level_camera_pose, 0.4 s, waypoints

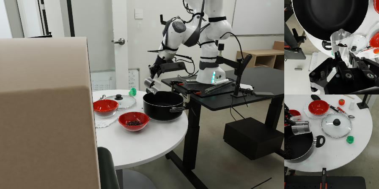R 74 316 1117, -27 82 50, -89 -1 -46, 26. Camera 552, 0 36 93, 100 0 0
R519579529473582550411499454026

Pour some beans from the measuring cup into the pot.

R520582525468574559412500452000
